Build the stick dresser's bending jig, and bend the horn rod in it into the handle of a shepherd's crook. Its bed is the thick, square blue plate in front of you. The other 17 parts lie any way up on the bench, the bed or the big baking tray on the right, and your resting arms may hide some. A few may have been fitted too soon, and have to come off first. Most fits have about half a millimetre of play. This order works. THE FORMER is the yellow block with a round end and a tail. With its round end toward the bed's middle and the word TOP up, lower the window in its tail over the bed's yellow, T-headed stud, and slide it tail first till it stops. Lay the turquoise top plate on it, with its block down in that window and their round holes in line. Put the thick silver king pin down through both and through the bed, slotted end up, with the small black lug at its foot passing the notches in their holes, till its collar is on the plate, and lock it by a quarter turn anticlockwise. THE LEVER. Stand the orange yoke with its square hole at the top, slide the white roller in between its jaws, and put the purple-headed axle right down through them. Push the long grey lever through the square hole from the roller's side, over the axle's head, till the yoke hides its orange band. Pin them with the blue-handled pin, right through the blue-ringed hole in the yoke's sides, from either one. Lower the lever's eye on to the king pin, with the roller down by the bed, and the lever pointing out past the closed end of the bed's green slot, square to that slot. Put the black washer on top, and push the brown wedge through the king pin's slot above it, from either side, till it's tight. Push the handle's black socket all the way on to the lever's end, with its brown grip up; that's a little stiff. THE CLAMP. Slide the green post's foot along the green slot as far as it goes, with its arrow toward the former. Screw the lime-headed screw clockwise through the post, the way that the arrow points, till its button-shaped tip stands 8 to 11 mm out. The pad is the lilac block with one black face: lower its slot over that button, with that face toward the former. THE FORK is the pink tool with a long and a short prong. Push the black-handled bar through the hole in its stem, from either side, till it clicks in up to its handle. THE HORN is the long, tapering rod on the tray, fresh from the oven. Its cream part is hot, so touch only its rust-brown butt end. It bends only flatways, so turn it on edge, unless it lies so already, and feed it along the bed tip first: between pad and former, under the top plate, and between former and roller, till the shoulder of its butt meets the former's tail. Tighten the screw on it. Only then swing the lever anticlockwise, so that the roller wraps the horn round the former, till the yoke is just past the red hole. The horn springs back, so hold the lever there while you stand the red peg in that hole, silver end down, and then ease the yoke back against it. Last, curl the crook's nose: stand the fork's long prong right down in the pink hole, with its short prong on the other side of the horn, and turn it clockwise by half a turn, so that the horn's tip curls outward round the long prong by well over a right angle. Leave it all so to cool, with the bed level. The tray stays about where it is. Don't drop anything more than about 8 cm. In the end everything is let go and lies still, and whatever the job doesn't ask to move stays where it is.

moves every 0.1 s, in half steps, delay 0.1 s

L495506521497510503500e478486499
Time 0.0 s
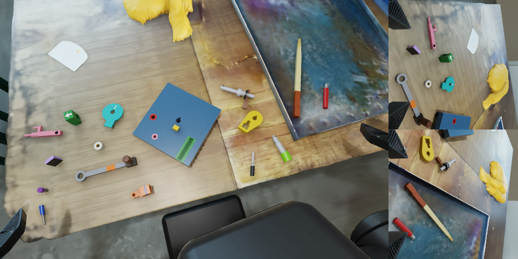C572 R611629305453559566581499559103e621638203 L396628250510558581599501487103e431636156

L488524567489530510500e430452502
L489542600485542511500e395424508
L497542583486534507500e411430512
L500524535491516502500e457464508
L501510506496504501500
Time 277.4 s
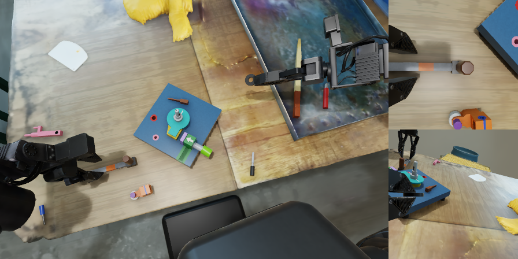C572 R544637332413549509549581531006e641583261 L428669273524597507528500404040e392594188

L506510499e497486503
L500506502
L503508503
L504510501
L506510501
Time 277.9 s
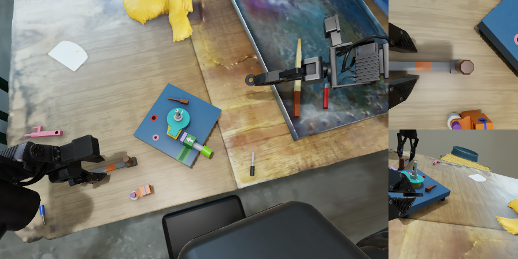C572 R544637332413549509549581531006e641583261 L429671273524597507528500404041e391594189

L504510501
L506508499e499490504
L504508501e497488503
L497500503
L499500504
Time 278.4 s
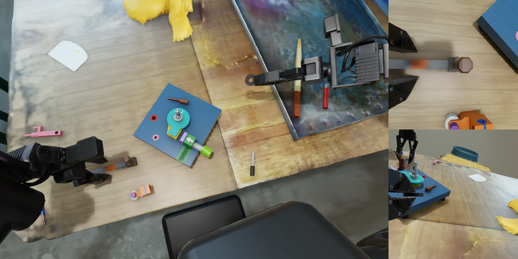C572 R544637332413549509549581531006e641583261 L430674273524597507528500404041e391594189

L502504500
L502506500
L502506500
L502504500
L502504500
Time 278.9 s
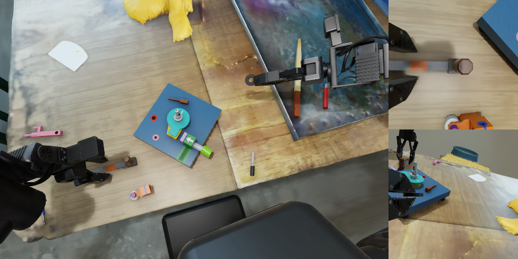C572 R544637332413549509549581531006e641583261 L430674273524597507528500404041e391595190

L502506500
L502506499
L502506499
L502506499
L502506499
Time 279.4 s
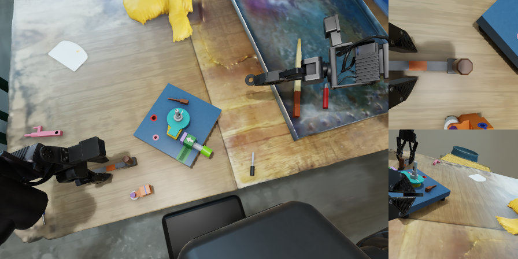C572 R544637332413549509549581531006e641583261 L430675274524597507527500404041e392595190

L502506500
L502506500
L502504499
hold
hold
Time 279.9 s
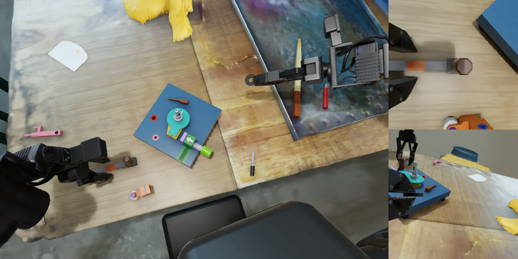C572 R544637332413549509549581531006e641583261 L431676274524597507527500404041e392596190

hold
L500502500500500498460
L500502500500500498460
L498500500498500500468
L500498500500500500485
L501498502502500500485
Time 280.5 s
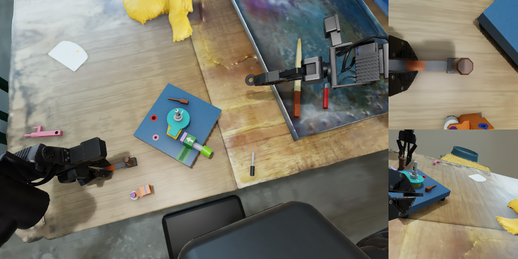C572 R544637332413549509549581531006e641583261 L431677274524597507528500404016e392596190

L500500498500500500485
L500500500
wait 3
L500492500
L500484500
L500458500
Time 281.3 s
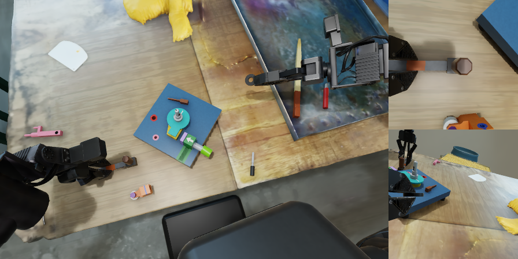C572 R544637332413549509549581531006e641583261 L431675273524597507528500404016e391595190

L500438502
L497426505
L497426505
L497426505
L497428503
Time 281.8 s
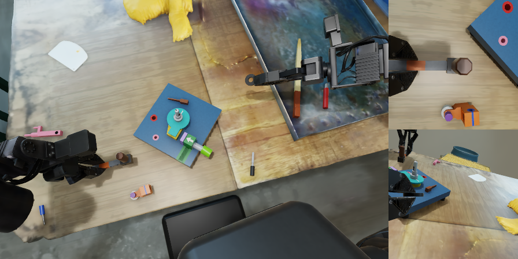C572 R544637332413549509549581531006e641583261 L431659273525597506528499404016e391590189

L499428504
L497428503
L499454506
L499482506
hold
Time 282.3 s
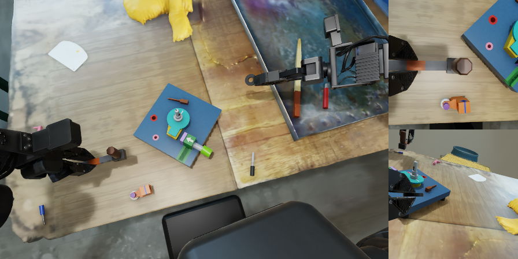C572 R544637332413549509549581531006e641583261 L431647273524597507528500404016e391588190

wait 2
L505500503500502498490e500504502
L516500510501502494490e500514510
L532502520503504488490e501526521
L550502530504506484490e502536533
L569498539504512482490e505540550
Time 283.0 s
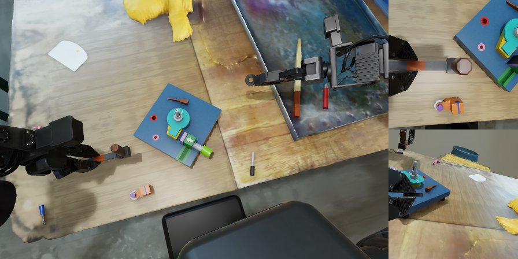C572 R544637332413549509549581531006e641583261 L436647277531595507525499403016e391592195

L586490547504516482490e507540567
L601482550504522482490e512536583
L609478550506526485490e517524594
L614474547506530491490e521510603
L614472541505532497490e528494609
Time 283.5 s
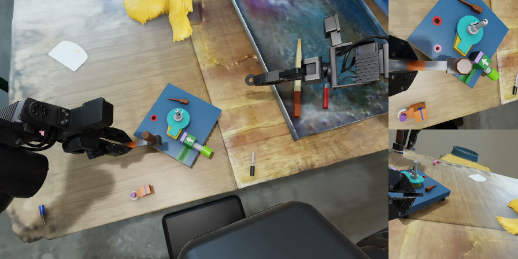C572 R544637332413549509549581531006e641583261 L461645287544590502506499400016e395598213

L609470534503534503490e533476613
L595472526504534509490e537460605
L581476521505532515490e539448595
L564482515504528519490e540442583
L547488511504522519490e539442569
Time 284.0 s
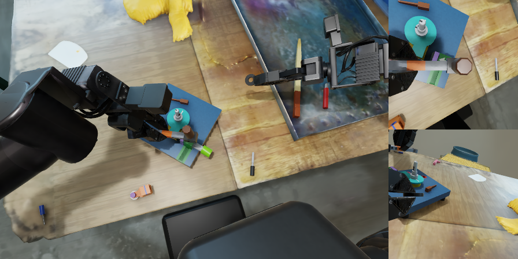C572 R544637332413549509549581531006e641583261 L483640293536593493479500402016e402591236

L531490509504518519490e533446551
L519494506505512515490e526456537
L511496505502508511490e518472521
L503498503e508488510
hold
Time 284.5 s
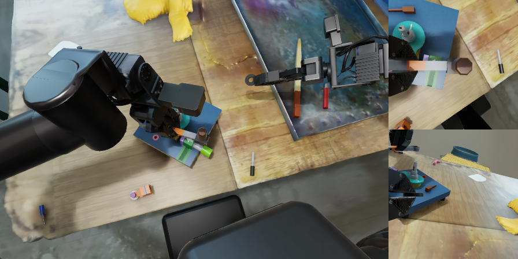C572 R544637332413549509549581531006e641583261 L488639294525597491469499405016e409582247

hold
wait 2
L522500511500506500490e516500518
L573502531500522500490e558500559
L616504539500536502490e595502586
L606506529500532502490e590502572
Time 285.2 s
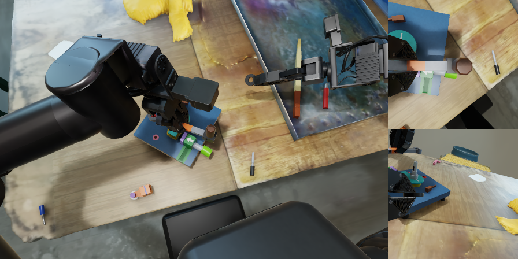C572 R544637332413549509549581531006e641583261 L500639299522597488457499410016e415582252

L557504511500514500490e548500534
L514502501
hold
hold
hold
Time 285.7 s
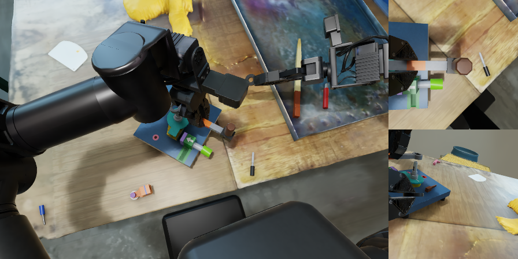C572 R544637332413549509549581531006e641583261 L507639301521597487451499413016e424582260

L500506498
L502512500
L502514499500500502490
L502516500
L502516500
L500518500e500496500
